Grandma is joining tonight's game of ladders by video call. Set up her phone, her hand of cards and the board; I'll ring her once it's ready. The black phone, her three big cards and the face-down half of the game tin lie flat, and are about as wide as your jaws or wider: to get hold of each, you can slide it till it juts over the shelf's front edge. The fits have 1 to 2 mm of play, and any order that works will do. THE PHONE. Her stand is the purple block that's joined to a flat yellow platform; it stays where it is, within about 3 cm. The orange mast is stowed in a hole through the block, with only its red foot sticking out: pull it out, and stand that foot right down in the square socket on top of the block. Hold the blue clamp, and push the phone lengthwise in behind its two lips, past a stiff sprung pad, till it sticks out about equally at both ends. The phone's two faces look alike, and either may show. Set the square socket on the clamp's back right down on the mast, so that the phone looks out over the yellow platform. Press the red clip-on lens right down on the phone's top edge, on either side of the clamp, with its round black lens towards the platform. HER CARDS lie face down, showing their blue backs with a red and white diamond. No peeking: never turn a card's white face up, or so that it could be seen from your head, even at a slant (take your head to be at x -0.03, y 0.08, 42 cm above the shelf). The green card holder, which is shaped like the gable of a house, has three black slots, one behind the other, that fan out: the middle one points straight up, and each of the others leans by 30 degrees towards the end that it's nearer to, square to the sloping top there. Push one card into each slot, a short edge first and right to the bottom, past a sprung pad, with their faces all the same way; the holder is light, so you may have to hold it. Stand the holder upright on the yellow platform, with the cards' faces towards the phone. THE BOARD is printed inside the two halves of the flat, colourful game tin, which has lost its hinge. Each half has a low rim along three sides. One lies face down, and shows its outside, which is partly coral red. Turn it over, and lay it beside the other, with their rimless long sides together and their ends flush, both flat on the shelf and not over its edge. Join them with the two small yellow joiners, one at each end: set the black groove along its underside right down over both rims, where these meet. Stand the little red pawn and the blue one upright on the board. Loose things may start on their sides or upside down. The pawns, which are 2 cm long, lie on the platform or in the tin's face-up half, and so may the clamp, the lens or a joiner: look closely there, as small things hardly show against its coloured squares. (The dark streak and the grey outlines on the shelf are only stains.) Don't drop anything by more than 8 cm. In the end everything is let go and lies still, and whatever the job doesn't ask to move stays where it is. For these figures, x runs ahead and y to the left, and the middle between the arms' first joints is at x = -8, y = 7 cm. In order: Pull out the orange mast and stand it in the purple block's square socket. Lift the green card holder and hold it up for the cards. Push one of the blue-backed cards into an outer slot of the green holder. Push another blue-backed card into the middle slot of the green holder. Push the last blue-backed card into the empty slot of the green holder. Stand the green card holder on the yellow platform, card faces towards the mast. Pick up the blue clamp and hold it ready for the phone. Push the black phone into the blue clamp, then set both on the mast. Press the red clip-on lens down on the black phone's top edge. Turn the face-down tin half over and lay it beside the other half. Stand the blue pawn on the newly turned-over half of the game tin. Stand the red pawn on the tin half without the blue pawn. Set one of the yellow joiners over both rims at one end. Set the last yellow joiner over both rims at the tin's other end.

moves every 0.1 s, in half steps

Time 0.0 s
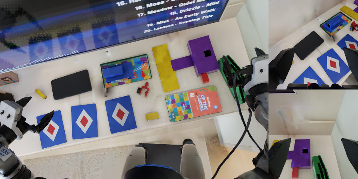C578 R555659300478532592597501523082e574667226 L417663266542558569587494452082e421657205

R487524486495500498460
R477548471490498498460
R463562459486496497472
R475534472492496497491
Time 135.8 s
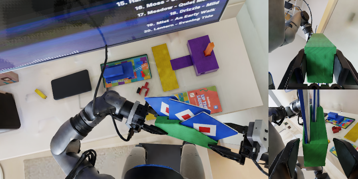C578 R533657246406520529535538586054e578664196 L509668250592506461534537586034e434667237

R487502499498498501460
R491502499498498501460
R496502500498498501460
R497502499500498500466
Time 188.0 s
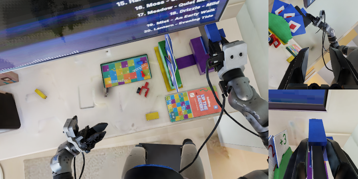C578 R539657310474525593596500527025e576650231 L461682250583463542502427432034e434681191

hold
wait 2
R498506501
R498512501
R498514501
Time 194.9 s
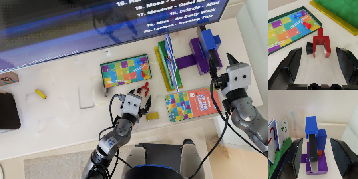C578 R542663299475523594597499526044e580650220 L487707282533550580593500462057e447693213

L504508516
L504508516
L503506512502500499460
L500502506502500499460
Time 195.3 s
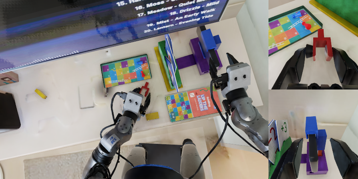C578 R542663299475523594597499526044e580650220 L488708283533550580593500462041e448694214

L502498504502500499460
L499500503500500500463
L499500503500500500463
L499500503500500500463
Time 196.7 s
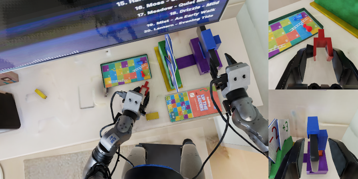C578 R542662299473524593596498528038e580649219 L487707284533550580593500462038e448693215

R453478481505448456491 L508418499520518502490
R450482480505446455500 L513420495535534507490
R455492480502446454500 L516418496549544508490
R457498479501446452500 L523414499556548504490
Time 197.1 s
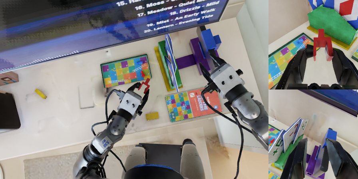C578 R532656295449529581577473558030e580644221 L488693284544537582585511449038e442689218

R459500480501448452500 L523412499559548506490
R459506480499448452500 L522410500561550507490
R460512482499448452500 L518412501560548507490
R460514482501448452500 L513414501560548509490
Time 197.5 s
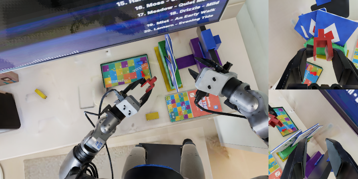C578 R522653291433544560539452579030e577641227 L493677284571510570563538432038e434683217

R463522483501448450500 L506438504541530504490
R463526483501448450500 L499470503520512502490
R463530483501448452500 L494492502
R463530483501448452500 L493494505
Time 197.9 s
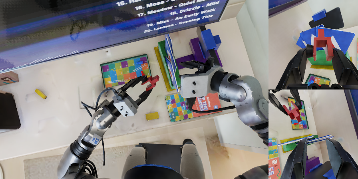C578 R514655287432562538497445583030e572640236 L494671284577502564555547431038e433681219

R460532482503446451500 L493496505
R461530484503446451500 L493496505
R463532483503446451500 L495496504
R463530483503446451500 L496498502
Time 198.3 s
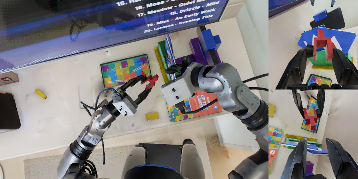C578 R506659283441579518455449573030e565638244 L494671284577502564556547432038e433681219

R479524491503466466500
R495516498501486482500
R505508502500498494500
R500504500
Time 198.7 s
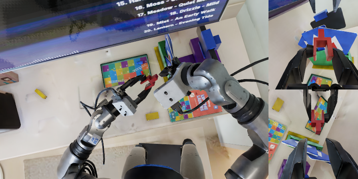C578 R504660283448584513443454568030e561637247 L494670284577502564556548432038e433681219

hold
R498504501
hold
hold
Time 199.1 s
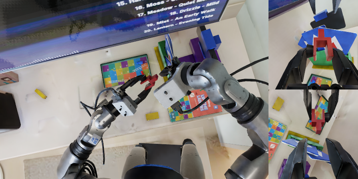C578 R504661283448585513442454567030e560637247 L494670284577502564556548432038e433681219

hold
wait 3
R487512505502504499500
R478522509504508500500
R478522509506508500500
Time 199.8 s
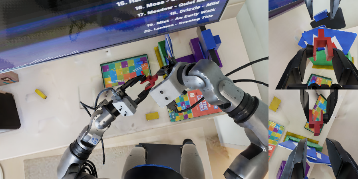C578 R502663284449584516444453568030e559638248 L494671284577502564556548432038e433681219

R483520507504504498500
R487524505
R489524505
R493520505
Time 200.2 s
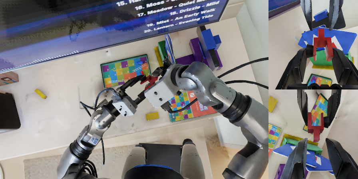C578 R499666284450585517443453568030e557639249 L493671284577502564556548432038e433681219

R493516505
R493514505
R495514504
R495516504
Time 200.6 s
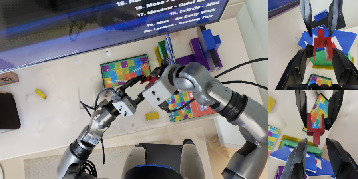C578 R498668285450585517443453568030e557640250 L493671284577502564556548432038e433681219

R496512502500502500470
R499506503500502500470
R501502502500502500484
R500502500500502500491
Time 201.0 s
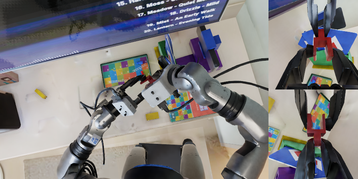C578 R498669285450585517444453568009e556641250 L493671284576502564556548432038e433681219

R500502500500502500491
R500502500500502500491
hold
hold
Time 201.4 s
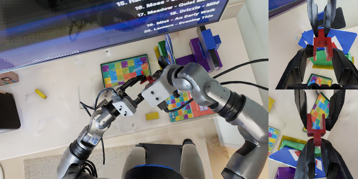C578 R498669285450585517444453568009e556641250 L493671284576502564556548432038e433681219

hold
hold
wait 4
L500500500500500500521
L500500500500500500521
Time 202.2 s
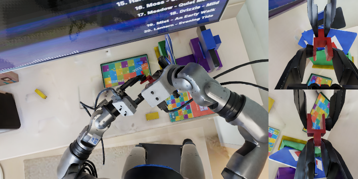C578 R498669285450585518445453569009e556641250 L493671284576502564556547432047e433681219

L500500500500500500518
hold
L487500490
L476500480
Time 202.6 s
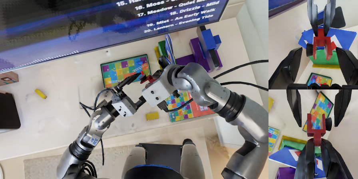C578 R498670285450585518445453569010e556641250 L492671283576503565556548432057e432681217

L453496461
L441490449
R527474493516486487491 L456484462
R554450488531472472491 L482478484507502497500
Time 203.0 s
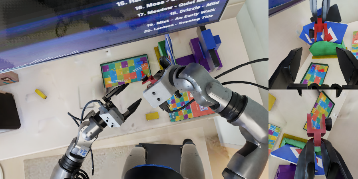C578 R501667285453586520440453564010e558639249 L484671276576503565556548432057e428677207

R574430486543464462491 L497484499506500498500
R574428484544460460491
R575434488544460460491
R572440491546460459491e530456457
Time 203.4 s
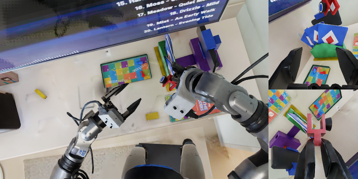C578 R512657283466589532419456539009e563633243 L484670276576502565556549433057e428677207

R571454503546460459491e526462459
R567472511542460456491
R568496528538460456491
R569500540540462457491
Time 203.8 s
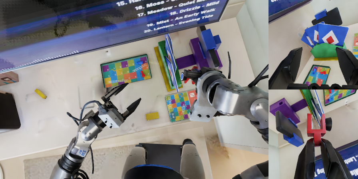C578 R525650285479583551403474503010e568628237 L484670276576502565556548433057e428677207

R570508548543462458491
R569510551543464458491
R562512550540468461491
R553514549535472466491
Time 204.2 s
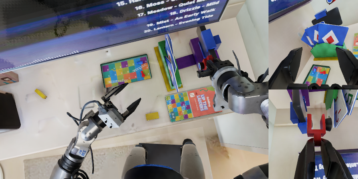C578 R535653293484574566403499477010e570631236 L484670276576502565556548433057e428677207

R536520544524484479491
R520524542515494489491e500514506
R502516525506498498491e498504505
R504510514
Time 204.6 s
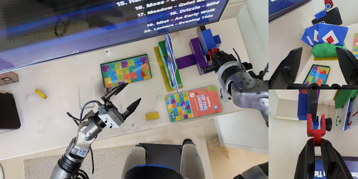C578 R539656299485569571404507472010e571634236 L484670276576502565556548433057e428677207

R502504504
hold
hold
hold
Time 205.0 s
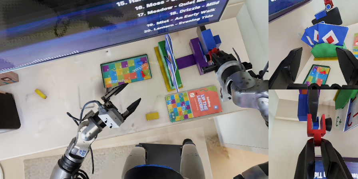C578 R539656299485569570404508472010e571634236 L484670276576502565556548433057e428677207

R504504505502500499491
R507508506
R509512505504498498491
R505506502
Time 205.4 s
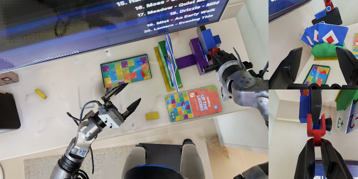C578 R540658300485569571404508472010e571635236 L484670276576502565556548433057e428677207

hold
R503496501
R502496499
R502496499
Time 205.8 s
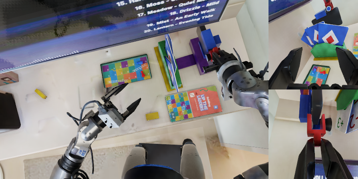C578 R540658300485568571405508471010e571635236 L484670276576502565556548433057e428677207

hold
hold
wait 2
R502506499
R502512499
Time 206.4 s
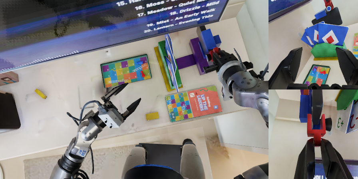C578 R540659300485569571404508472010e572635236 L484670276576502565556548433057e428677207

R501514502
R502512504
R502512504
R501512502
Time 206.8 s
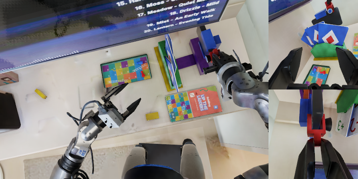C578 R540661300485569571404508472010e572636235 L484670276576502565556548433057e428677207

R503512501
R503516501
R503516501
R503516501
